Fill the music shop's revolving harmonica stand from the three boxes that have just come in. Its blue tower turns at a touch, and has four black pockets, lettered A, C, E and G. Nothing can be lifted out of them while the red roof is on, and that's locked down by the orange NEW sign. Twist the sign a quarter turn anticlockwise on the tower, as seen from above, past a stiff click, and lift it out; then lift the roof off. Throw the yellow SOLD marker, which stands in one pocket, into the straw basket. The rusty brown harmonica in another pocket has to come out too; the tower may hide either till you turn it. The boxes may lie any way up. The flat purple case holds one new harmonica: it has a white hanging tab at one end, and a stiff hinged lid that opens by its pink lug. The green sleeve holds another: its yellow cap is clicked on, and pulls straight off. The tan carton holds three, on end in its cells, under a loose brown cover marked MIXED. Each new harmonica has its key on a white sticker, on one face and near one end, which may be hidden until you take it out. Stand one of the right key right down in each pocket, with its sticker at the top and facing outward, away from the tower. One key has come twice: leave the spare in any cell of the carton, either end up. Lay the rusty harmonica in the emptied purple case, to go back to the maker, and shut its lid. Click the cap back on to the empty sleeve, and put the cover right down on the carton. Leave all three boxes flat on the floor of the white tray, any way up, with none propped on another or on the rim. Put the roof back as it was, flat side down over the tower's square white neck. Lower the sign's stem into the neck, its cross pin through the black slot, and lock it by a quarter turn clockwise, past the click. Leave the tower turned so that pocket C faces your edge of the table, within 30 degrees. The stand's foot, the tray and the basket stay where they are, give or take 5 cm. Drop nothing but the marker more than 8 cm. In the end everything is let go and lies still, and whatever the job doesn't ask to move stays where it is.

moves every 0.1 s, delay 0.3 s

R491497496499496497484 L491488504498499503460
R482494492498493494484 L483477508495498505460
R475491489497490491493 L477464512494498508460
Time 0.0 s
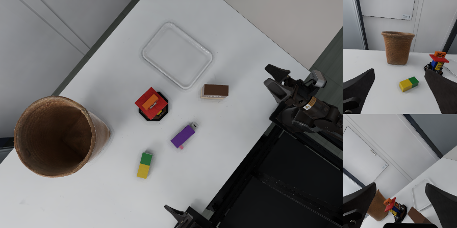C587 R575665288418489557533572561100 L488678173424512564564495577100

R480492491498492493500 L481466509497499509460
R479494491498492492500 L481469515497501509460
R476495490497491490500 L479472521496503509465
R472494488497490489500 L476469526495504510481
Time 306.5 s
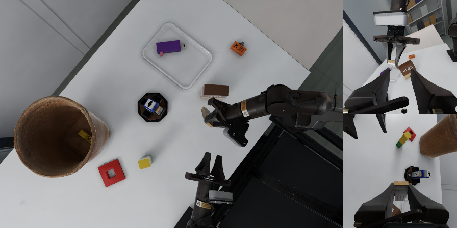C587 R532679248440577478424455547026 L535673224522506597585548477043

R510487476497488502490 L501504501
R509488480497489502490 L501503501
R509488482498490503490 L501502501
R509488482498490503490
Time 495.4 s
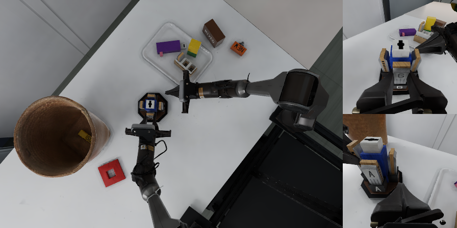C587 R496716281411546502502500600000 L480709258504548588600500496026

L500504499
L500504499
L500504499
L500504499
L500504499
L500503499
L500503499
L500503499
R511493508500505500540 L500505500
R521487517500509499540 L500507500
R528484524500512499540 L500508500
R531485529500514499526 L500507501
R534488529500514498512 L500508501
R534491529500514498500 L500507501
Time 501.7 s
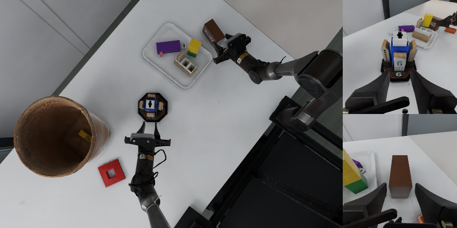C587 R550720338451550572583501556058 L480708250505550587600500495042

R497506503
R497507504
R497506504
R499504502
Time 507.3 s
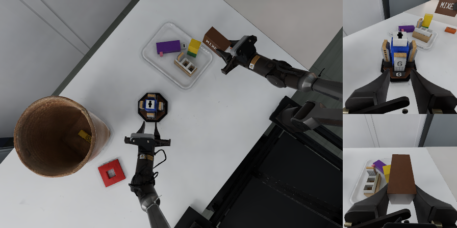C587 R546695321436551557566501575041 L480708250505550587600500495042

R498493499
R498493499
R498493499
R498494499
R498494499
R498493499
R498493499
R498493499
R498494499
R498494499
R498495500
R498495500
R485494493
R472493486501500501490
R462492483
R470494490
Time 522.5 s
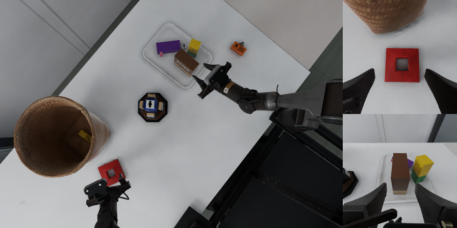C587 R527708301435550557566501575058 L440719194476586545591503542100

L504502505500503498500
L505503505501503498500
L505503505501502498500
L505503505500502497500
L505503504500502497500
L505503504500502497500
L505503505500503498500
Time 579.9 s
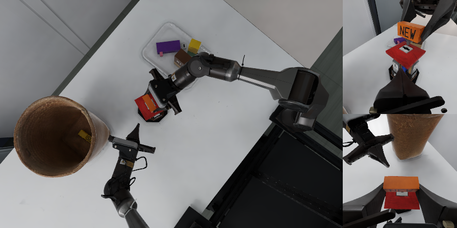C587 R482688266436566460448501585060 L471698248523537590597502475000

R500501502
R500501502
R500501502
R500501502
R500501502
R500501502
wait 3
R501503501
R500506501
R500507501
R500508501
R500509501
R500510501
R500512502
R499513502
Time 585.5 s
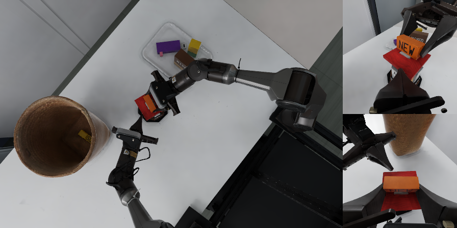C587 R482696267433566465454501589060 L473701256523536590597501475000

R501494499500521500490 L514503497
R501495500500521501490 L514503497
R501495500500521501490 L515503498
R501495500500521501490 L516503498
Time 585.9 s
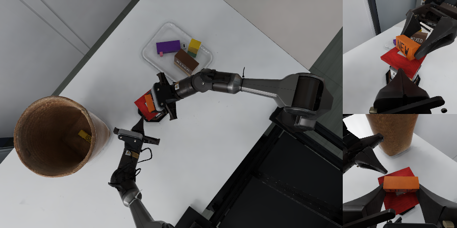C587 R482697267428566480475502597060 L475701255522536591597501476000

R501495499499521501490 L517503499499503501500
R501495499499520501490 L517503499499503501500
R501495499499514501490 L514502500
R502496500499514501490 L514502500
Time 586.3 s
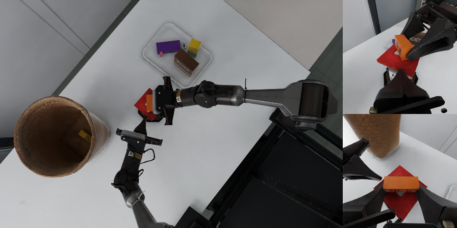C587 R482697267426567498498501600060 L477701254522536591597501477000

R502496500500515500490 L514502500
R502497500500517500490 L515502501
R502497501500517500490 L514502501
R501496502501512500490 L510502500
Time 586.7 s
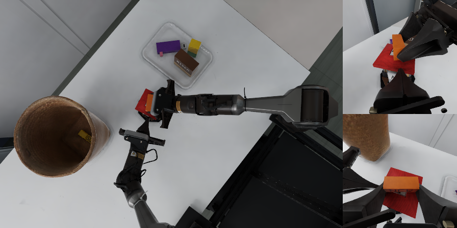C587 R482697268426567511516502599060 L480701254523536590597500475000

R500497501501506500490 L505502500
R500497501 L504502499
R500496500 L505502499
R500496500 L505502499
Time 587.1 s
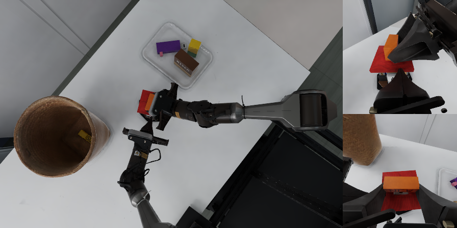C587 R482696268429567522531502595060 L483701254524536590597500474000

R500496499 L504502499
R499496499 L505502499
R500496499 L505502499
R500496499 L504502499
R499496499 L505502499
R499496499 L505502499
R500496500 L504502499
R499496500 L504502499
R499496499 L503500488
R500496499 L502498477
R499496499 L500496468
R499496500 L497493465
R499496499 L497494474
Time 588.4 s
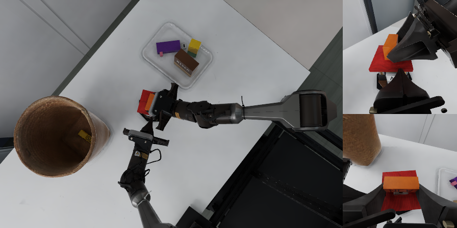C587 R482696268429567522532502595060 L483701253524537590597500474000

R499496499 L497494478
R499496499 L497494479
R499496500 L497494479
R499496499 L498494482
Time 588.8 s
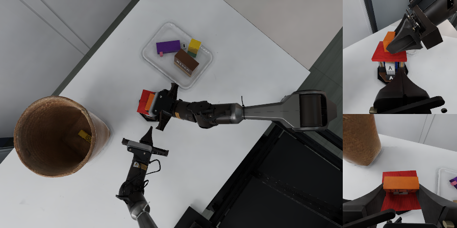C587 R482696268429567522532502595060 L483699245524537590597500475000

R499496499 L499495484
R500496499 L499496486
R499496499 L500497487
R499496499 L500497487
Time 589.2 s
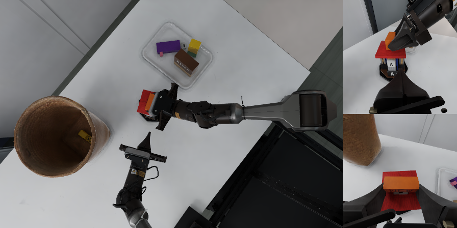C587 R482696268429567522532502595060 L481697240524537590597501474000

R500496500 L500497489
R500496500501507500490 L500498491
R500497499501514500490 L501499494
R500496500501519500490 L502500495
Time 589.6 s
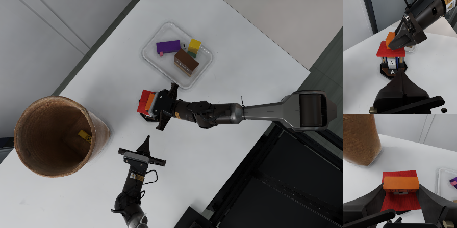C587 R482696268429567522532502595060 L480696237524536590596502474000

R500496500501521500490 L502500495
R500497500500521500490 L502500495
R500497500500521500490 L501500495
R500497501501514501490 L501500496
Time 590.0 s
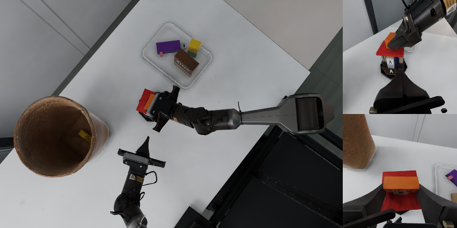C587 R482696268433567532545502589060 L480696236524536590596502474000

R500496500501508501490 L501500496
R500497500501503501490 L501500496
R500497500 L501500496
R500497500 L501500495
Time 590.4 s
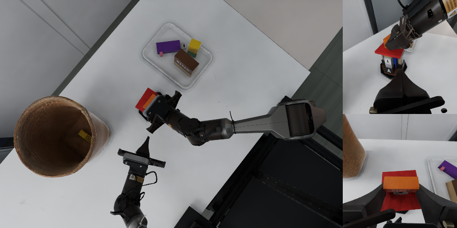C587 R482696268441568544561502579060 L480696236524536590596502474000

R500497500 L501500496
R500497500 L501500497
R500497500 L501500498
R500497500
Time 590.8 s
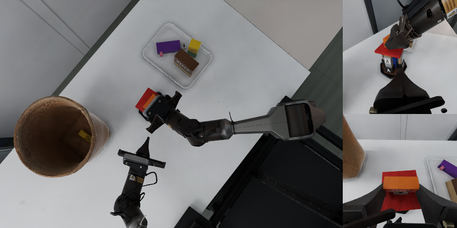C587 R482696268441568544562502579060 L480696236524537590596502473000

R500497501
R500497501
R500497500
R500497500
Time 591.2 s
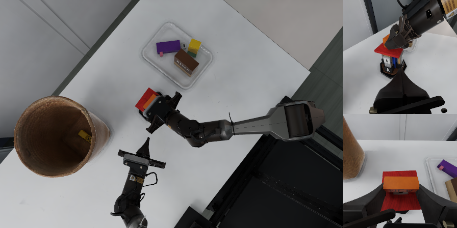C587 R483696268441567545562502578060 L480696235524537590596502473000

R500497501
R500497500
R500498500500500500525 L496495487500500501540
R500497500500500500525 L493490473499500501540
R500497500500500500520 L491486464499500501540
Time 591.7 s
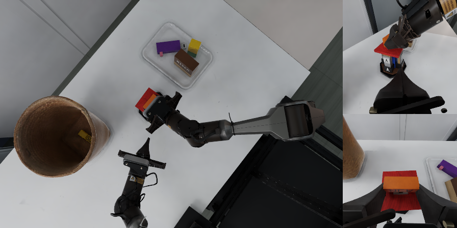C587 R483696268441567545562502578060 L481696235524537590596502473000

R498497498 L494491475499500500528
R497497497 L498496488500501499514
R503490492 L500500497
R510482487
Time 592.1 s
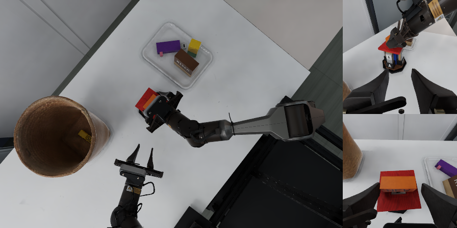C587 R483697269443568547564500577084 L478692227523537590597503474051

R517474482
R521470480
R523469480
R523470482
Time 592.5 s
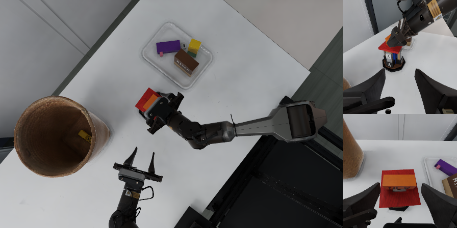C587 R485694267443567547563501577084 L478691225524537590596503473060

R521474484
R514483490
R512486492
R511488493
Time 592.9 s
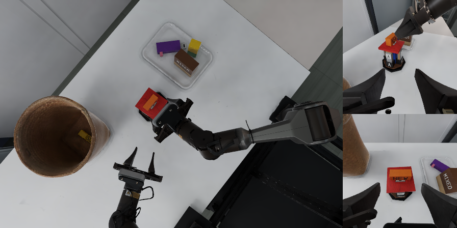C587 R492684261442567546564502577084 L478691225524537590596502473060

R510487492
R509488492
R508490493
R506490494
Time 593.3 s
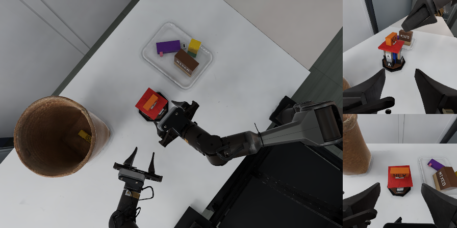C587 R495679258442567547564501577084 L478692225524537590596502473060

R506490495
R505490495
R505490495
R503491495
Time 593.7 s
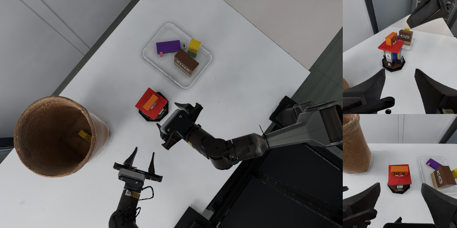C587 R498676257443567547564501577084 L478692225524537590596502473060

R502493496
R500494497
R500494498
R500494498
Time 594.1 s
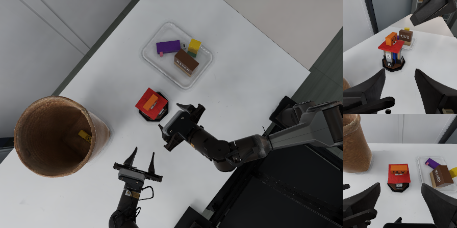C587 R499675256443567547564500577084 L478692225524537590596502473060

R500494498
R499495498
R499495498
R499496498
R499496498
R499496498
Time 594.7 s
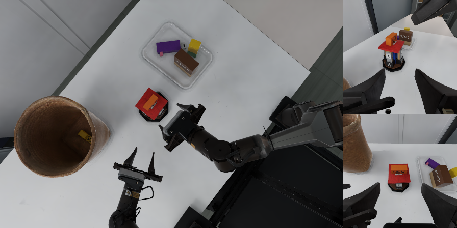C587 R499675256443567547564500577084 L478692225524537590596502473060

R499497499
R499497499
R499497499
R500497499
R500497499
R499497499
R499498499
R499498499
R499498499
R499498499
R499498499
R500498499
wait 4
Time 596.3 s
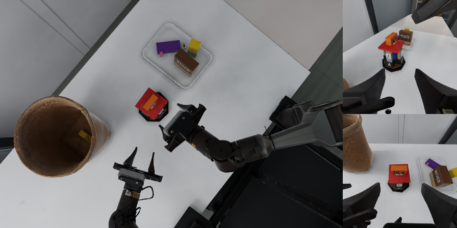C587 R499674255442567546563501577084 L478692225524537590596502473060

hold
hold
hold
hold
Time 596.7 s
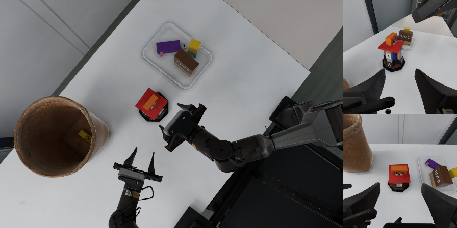C587 R499673255442567546563501577084 L478692225524537590596502473060

hold
hold
hold
hold
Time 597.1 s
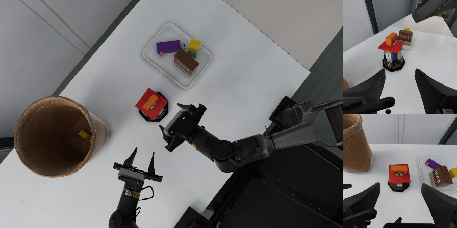C587 R499673255442567546563501577084 L478692225524537590596502473060

hold
hold
